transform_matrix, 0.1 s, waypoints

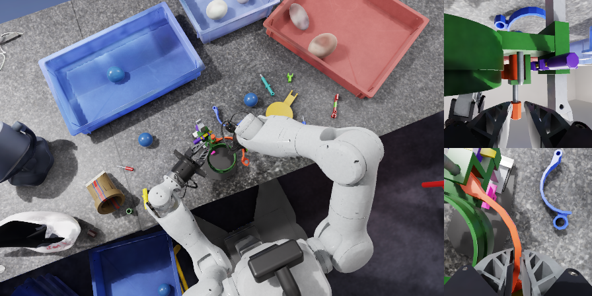R 434 -107 166, 20 7 -98, 45 -89 3, 7. L 465 19 204, 47 -86 -17, 88 47 4, 13. Camera 191 77 1257, 22 -10 -97, -41 -91 0
right matrix: 0.871 0.448 0.204 0.434 0.442 -0.894 0.073 -0.107 0.214 0.027 -0.976 0.166; gripper: 0.007
left matrix: -0.049 0.881 0.471 0.465 0.171 0.472 -0.865 0.019 -0.984 0.038 -0.174 0.204; gripper: 0.013

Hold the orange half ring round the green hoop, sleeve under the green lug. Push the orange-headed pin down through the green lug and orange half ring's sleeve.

right matrix: 0.866 0.455 0.207 0.435 0.449 -0.890 0.079 -0.108 0.220 0.024 -0.975 0.166; gripper: 0.000
left matrix: -0.092 0.884 0.458 0.461 0.276 0.465 -0.841 0.025 -0.957 0.049 -0.287 0.232; gripper: 0.012
